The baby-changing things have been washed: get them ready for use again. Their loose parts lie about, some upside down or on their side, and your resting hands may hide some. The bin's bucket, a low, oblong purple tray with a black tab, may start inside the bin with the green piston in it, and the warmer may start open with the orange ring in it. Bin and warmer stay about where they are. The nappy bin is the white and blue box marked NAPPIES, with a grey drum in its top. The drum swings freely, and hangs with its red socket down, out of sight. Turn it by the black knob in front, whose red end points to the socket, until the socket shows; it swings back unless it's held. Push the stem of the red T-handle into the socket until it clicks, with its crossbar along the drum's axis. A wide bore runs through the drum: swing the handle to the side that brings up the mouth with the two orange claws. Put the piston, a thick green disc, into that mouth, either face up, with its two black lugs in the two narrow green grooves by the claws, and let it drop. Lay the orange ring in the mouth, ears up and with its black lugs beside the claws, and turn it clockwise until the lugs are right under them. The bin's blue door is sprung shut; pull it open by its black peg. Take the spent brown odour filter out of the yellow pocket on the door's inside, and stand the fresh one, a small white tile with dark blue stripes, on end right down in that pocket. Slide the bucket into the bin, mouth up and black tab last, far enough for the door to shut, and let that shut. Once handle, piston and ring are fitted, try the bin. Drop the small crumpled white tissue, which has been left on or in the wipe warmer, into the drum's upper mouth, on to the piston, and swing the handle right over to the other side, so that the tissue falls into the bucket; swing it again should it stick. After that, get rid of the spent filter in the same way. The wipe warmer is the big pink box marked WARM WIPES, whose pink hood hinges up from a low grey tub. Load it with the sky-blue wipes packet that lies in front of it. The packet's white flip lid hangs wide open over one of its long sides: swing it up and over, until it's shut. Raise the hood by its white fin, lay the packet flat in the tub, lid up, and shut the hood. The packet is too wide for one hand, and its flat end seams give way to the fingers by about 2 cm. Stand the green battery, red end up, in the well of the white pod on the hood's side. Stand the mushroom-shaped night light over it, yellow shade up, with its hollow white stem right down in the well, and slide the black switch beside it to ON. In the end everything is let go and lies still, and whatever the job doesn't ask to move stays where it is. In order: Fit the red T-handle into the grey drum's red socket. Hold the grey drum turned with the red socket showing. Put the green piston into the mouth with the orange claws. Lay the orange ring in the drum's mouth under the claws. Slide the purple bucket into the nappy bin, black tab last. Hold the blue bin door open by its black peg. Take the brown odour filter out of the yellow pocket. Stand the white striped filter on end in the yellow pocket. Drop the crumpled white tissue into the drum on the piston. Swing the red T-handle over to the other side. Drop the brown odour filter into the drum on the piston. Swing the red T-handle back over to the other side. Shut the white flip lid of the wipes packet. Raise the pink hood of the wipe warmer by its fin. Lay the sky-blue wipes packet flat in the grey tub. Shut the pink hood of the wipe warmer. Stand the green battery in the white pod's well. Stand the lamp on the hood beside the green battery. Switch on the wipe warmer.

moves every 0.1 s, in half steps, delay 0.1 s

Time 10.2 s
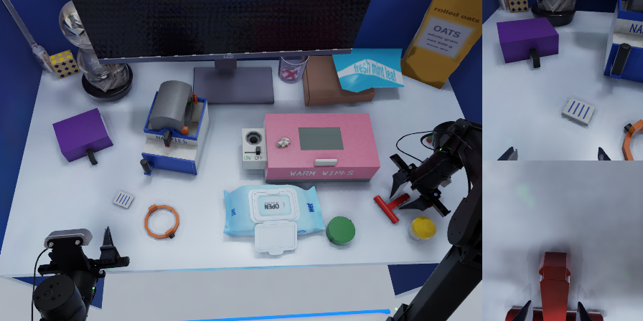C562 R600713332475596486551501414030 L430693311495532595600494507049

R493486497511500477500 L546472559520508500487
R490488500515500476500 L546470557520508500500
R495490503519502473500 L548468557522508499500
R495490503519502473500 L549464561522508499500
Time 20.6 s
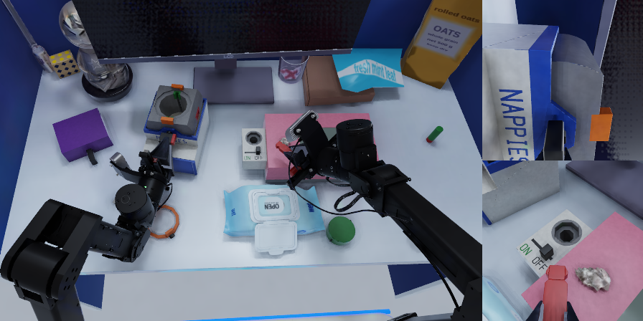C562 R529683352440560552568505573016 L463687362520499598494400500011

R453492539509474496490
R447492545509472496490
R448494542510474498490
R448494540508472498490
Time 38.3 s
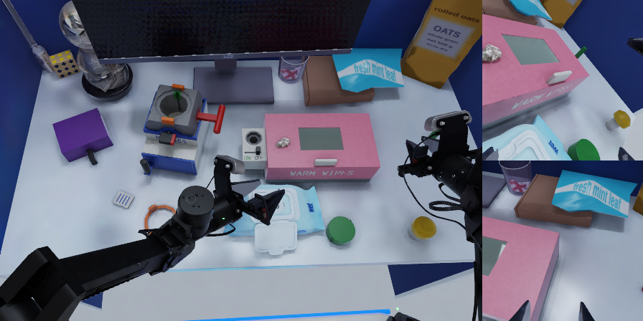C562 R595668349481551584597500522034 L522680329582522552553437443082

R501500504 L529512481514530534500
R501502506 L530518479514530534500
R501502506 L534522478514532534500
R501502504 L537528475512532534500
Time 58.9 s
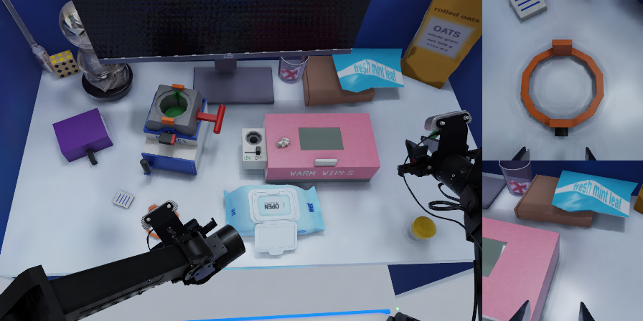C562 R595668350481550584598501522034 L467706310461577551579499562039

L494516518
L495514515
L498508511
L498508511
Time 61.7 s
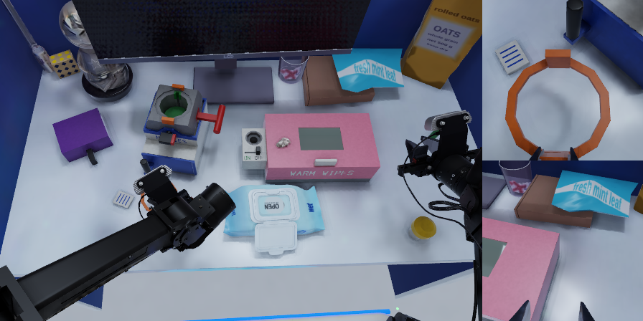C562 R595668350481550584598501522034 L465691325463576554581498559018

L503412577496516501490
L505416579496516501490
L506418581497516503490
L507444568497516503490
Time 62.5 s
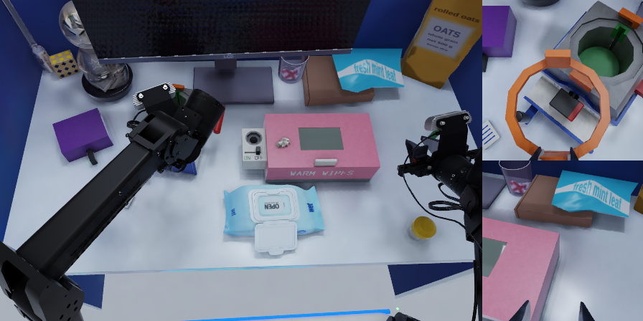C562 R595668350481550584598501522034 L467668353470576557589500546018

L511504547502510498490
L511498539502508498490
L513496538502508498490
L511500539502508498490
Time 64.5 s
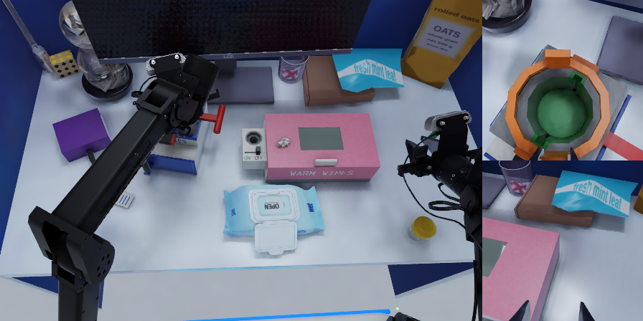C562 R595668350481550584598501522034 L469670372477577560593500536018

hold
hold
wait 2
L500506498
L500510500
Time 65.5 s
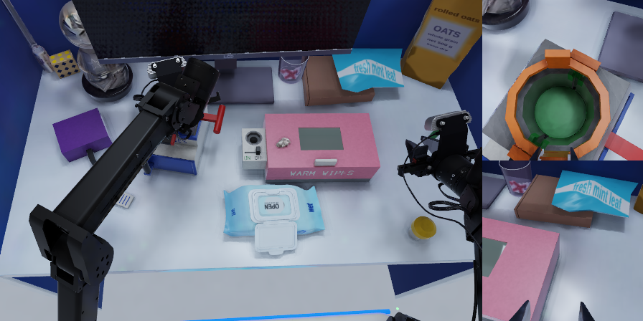C562 R595668350481550584598501522034 L469673372477577560593500536018

L498504500
L498506500
L500508500
L500506500
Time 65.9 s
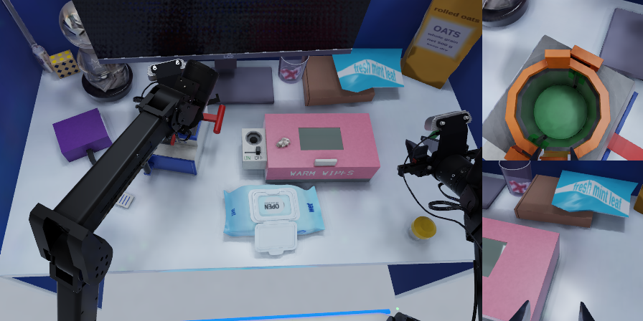C562 R595668350481550584598501522034 L469675372477578559593500536018

L500504500
L500506500
L500504500
L500504498
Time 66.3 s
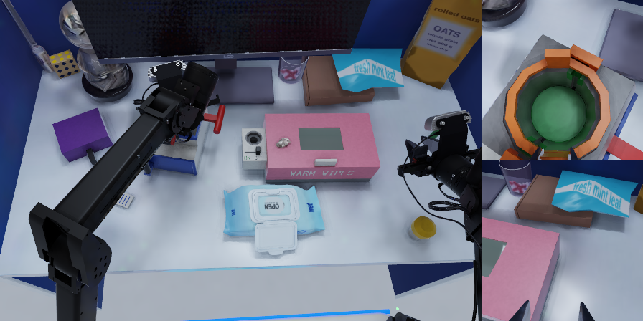C562 R595668350481550584598501522034 L469676373478577560593499536018

L499504496
L499502496
L499504496
L499504496
L499504496
L500502498
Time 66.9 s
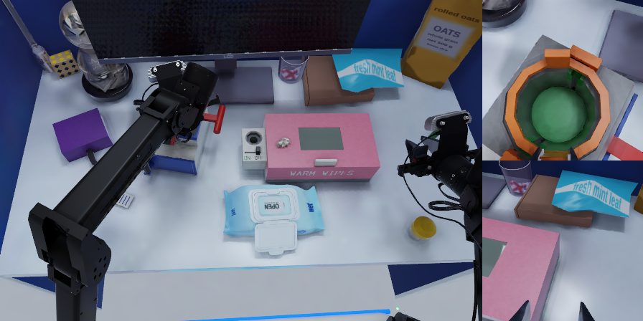C562 R595668350481550584598501522034 L469676373478577560593499536018

hold
L499502496
hold
hold
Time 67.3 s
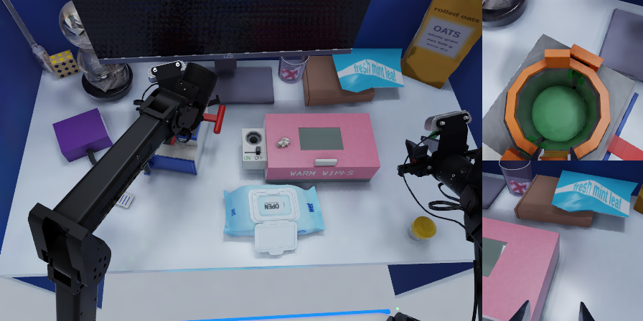C562 R595668350481550584598501522034 L469676373478577560593499536018

L498504498498512500490
L493506497498524500490
L491506498498530500490
L494506499498530500490
L496506499498530500490
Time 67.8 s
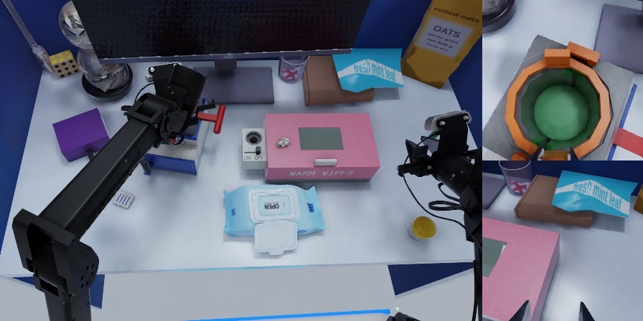C562 R595668350481550584598501522034 L468676372486577562597499524018

L494506499498530502490
L494506499498532502490
L494506501498532502490
L494506501498532502490
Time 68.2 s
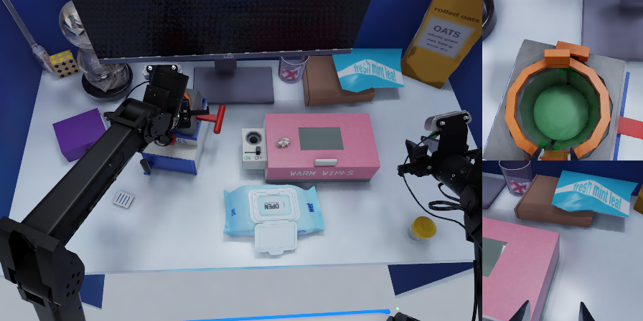C562 R595668350481550584598501522034 L466676372497577563600499505018

L494506501498532502490
L492506500500532502490
L494506499500534502490
L496506501498522502490
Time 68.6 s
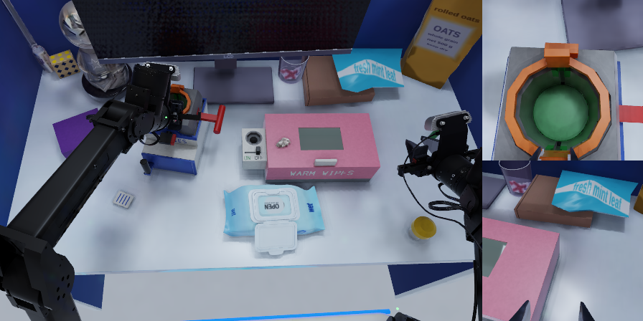C562 R595668350481550584598501522034 L465676372510577563599498486018

L498506500499510504490
L500506500499506506490
L500506500499504506490
L498506500
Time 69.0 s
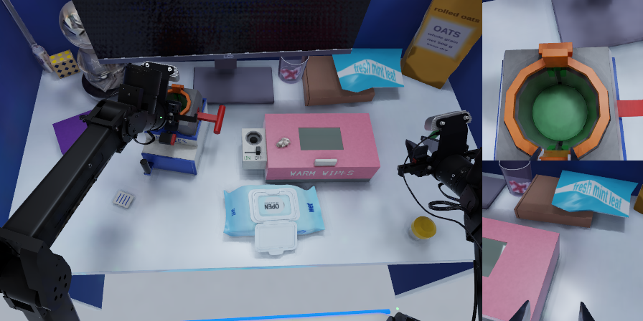C562 R595668350481550584598501522034 L465676372514577562598498481018

L498506500
L498506500501504504514
L498506500500502502514
L498504500500498500511
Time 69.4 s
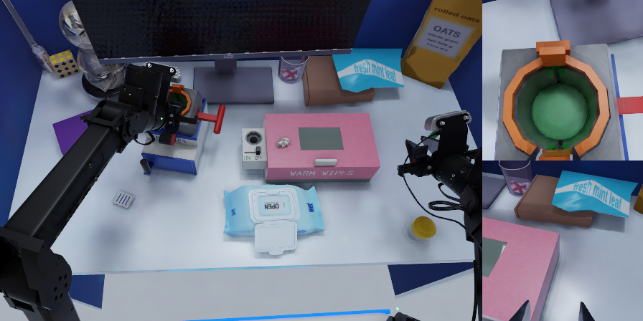C562 R595668350481550584598501522034 L465677372513578561598500478025

L500496502
L500496502
L500496502
L502496502
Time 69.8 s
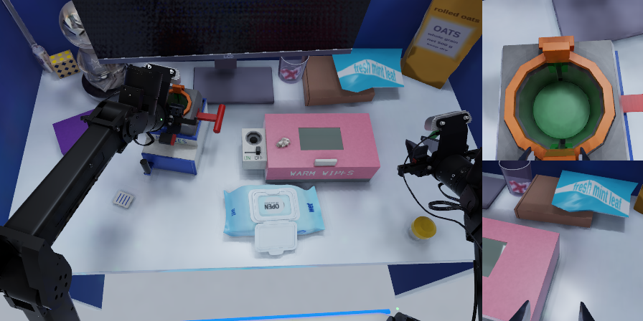C562 R595668350481550584598501522034 L464677372513578561598501479031

L500496502
L500496502
L500496502
L500496502
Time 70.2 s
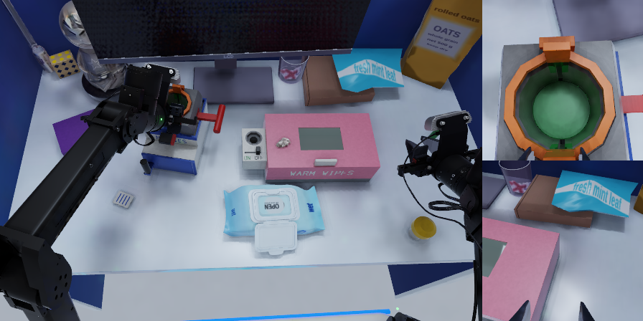C562 R595668350481550584598501522034 L464677372513578561598500479031

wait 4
R472502492501492504495 L498478492
R441506485504486507495 L496460480
R422506481504482509500 L492446473
R446500488504488507500 L496458480
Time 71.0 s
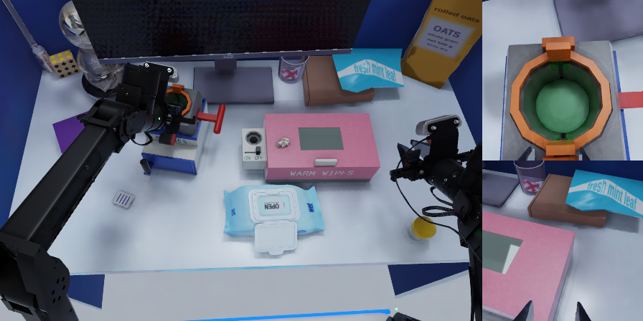C562 R589669348475550583596503527029 L464673370513578561598500480031

R448498487506488507500 L479490480504494501500
R437502483506486509500 L464512477507488503500
R424504480507482511500 L454512478511484502500
R450500489504488507500 L467500491512488499500
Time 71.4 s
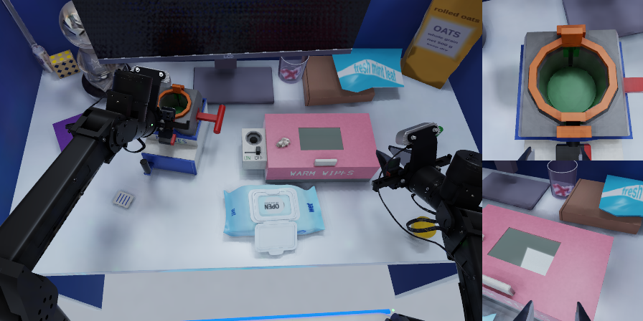C562 R577670344465546582593506536029 L459672365510577563599501484031

R450498489504490507500 L465510491513486501507
R439500485506488509500 L454524488515482501507
R426504480507484511500 L443532484517478502500
R455500490504490507500 L460514495515484501500
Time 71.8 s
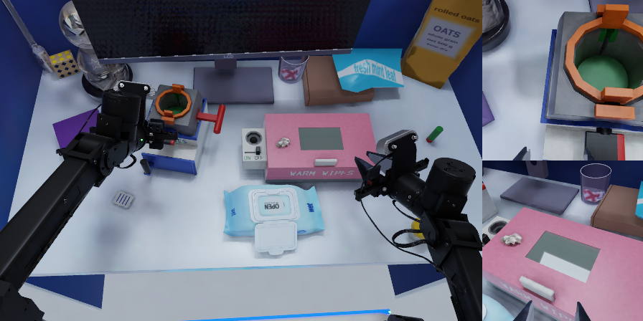C562 R565671341455542579589510545029 L452677362502572569600503494037

R455498490504492507500 L462514496516484500500
R441502485506488509500 L453524490516482500500
R426504480507484511500 L439536485517476502500
R455500490506492507500 L459518493515484501500
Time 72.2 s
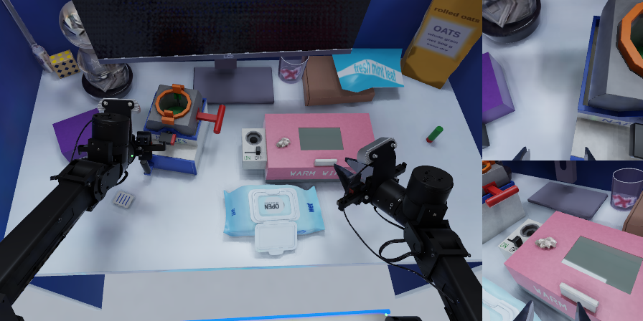C562 R554673338446538575584514553029 L443683359493566574600504505038

R455496492506492507500 L462516494516484500500
R442500486506488509500 L455526492519482502500
R426502482507484511500 L444540486519476502500
R455500490504492507500 L464520494515484501500
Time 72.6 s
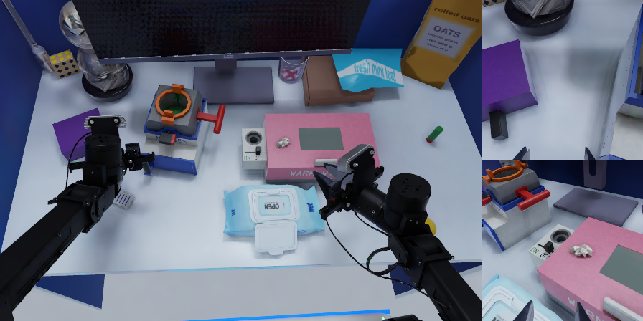C562 R543674335438533571578516561029 L435690356484560578598505517038

R455498490506492507500 L466516495516484500500
R442502486506490509500 L463528490518480500500
R426504482507486511500 L451546482517476502500
R455496492506492507500 L467528491513484501500
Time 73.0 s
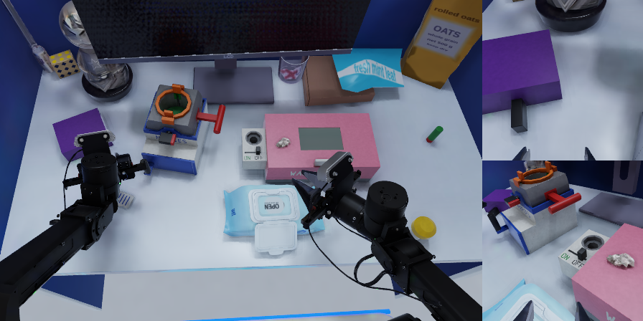C562 R532675331430529566571518567029 L427696353474553581596504528038

R455494490506492509500 L470528492515484501500
R442498486506488509500 L465538489518480500500
R432502482505486511500 L457552481516478500500
R455498490504492509500 L469528491515484501500
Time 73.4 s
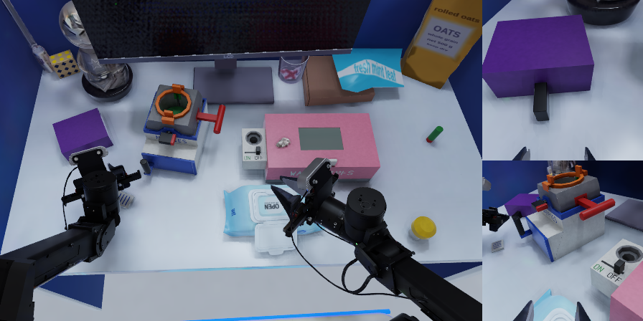C562 R521676328424524560564520574029 L421705350465547581592502539038

R463496492506494507500 L485504499510492500500
R464496494506494507500 L495496503506496501500
R463498492503494505500
R472496494503496505500
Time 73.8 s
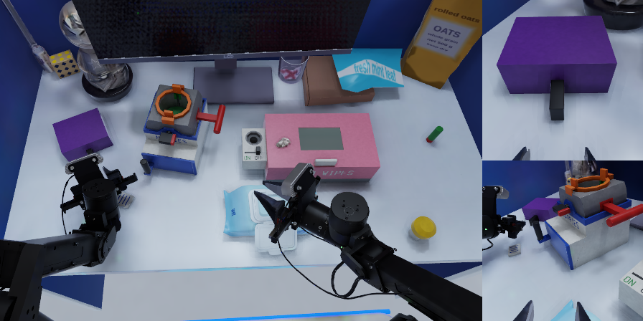C562 R513677326419520555559521578029 L418706350461542582590499544038

R477494497503496505500
R482492500505498505500
R484492500505498505500
R485492499
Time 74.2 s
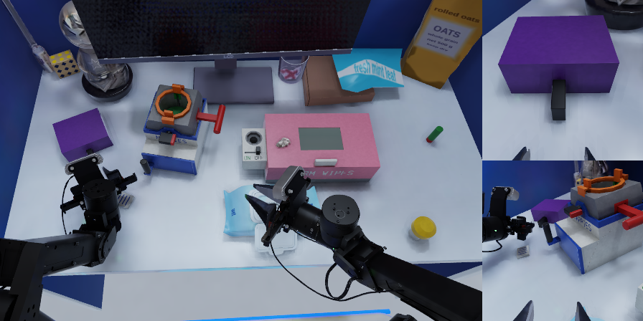C562 R509677324417518553556521580029 L418706349460542582590500544038

R485494499503498503500
R484494500
R490494500
R494492501
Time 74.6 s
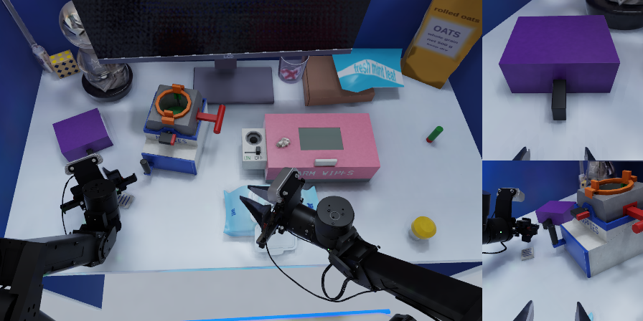C562 R506677324416517552554521581029 L418706349460542582590500544038

R499494504
R498494502
R500494502
R500494502
R500494502
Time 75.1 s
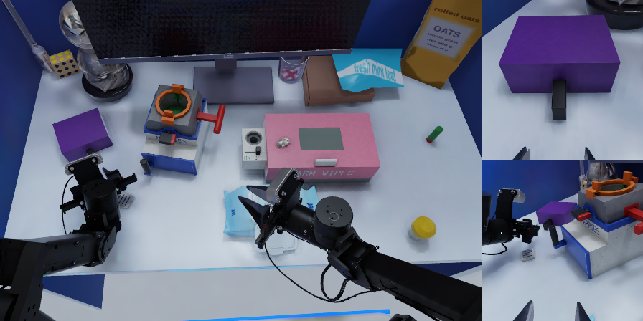C562 R506677324416517552554521581029 L418707349460542582590500544038

R500496502
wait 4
L490510521
L482518539
L482514539
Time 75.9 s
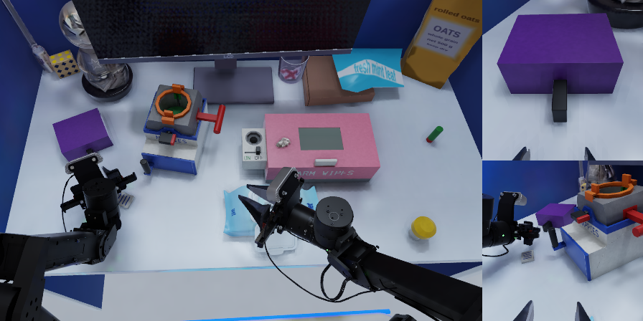C562 R506676324416516552555521581029 L417708351459542581589500545038

L488510536
L491508533502500500500
L490508529
L491506525
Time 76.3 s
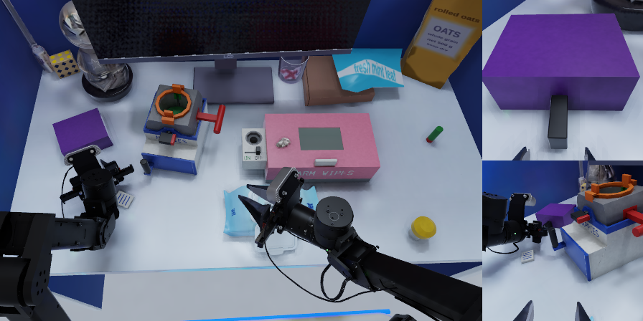C562 R506676324416516552555521581029 L414711357459542581589500546038

L492506520
L497502515
L497500513
L497502515
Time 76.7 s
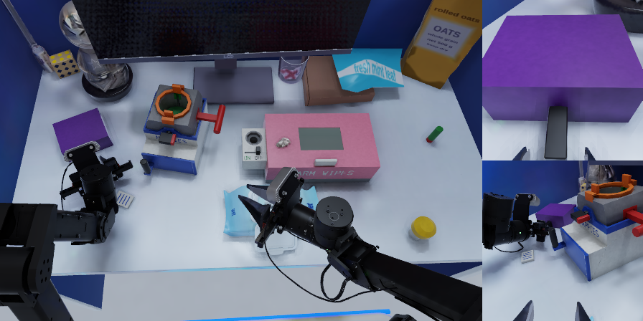C562 R506676324416516552555521581029 L412712360458542581589500546038

L495504515
L495504515
L496500511
L499498506
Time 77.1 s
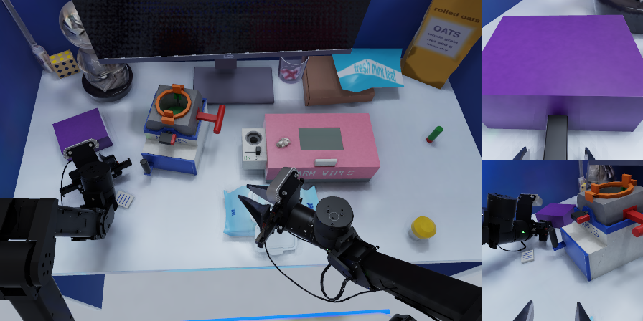C562 R506676324416516552555521581029 L411714362458542581589500546038

L503496505
L503496503
L500498502502502502462
L500500502502500502462
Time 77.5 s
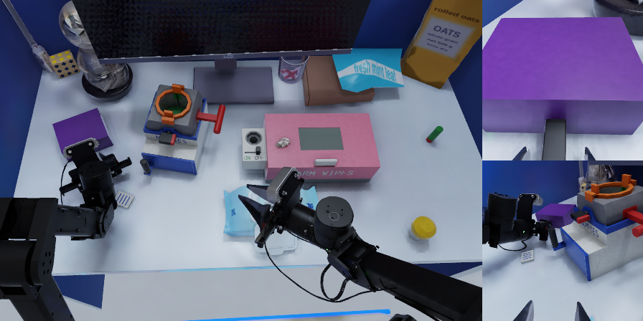C562 R506676324416516552555521581029 L411713363459542581589500545031

L500500500500500500476
L502502498498500500487
L502502498498500500487
L500502498498500500487
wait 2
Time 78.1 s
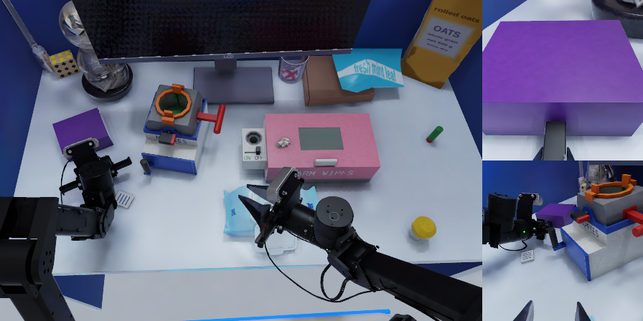C562 R506676324416516552555521581029 L411713363459541582589499545014

hold
hold
R495500503 L504474489
R491500506 L506448480500502498490
R493502504 L514432470500504492490
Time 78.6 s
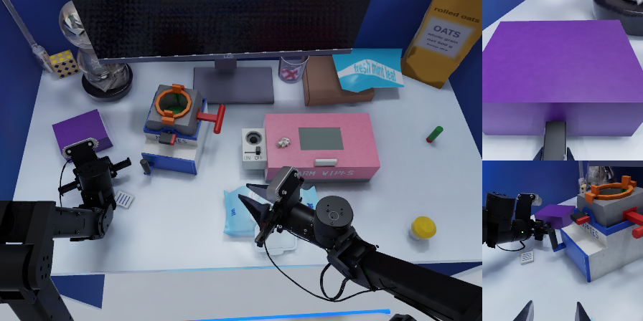C562 R505676324416516552555521581029 L412711361459543580589501545014

R496504501 L523428466503506485490
R498504498 L521452475503506485490
R498504498 L526462470502508481490
R498504498 L534462460499510478490
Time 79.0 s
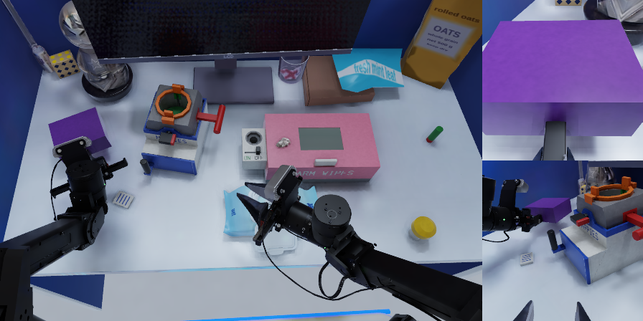C562 R505676325416516553555521581029 L415701355465547581591495542014

R498504500 L539452456501510475490
L543454455500512473490
L542458452500512471490
L544458451499512469490
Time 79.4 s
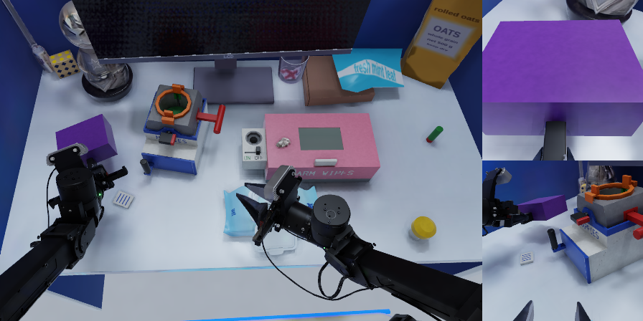C562 R505676325416516552555521581029 L422694345478553582592483536014

L528472471500508480490
L533474472500508480490
L542466466501510477490
L550454460502512473490
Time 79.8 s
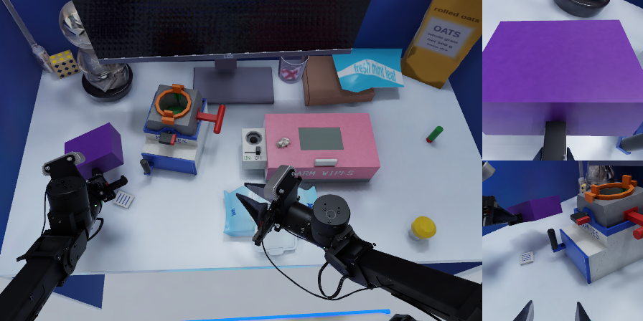C562 R505676325416516552555521581029 L428689337490558581591472532014

L554460459499514469490
L557460461499514469490
L558460464499512469490
L560460466499512469490
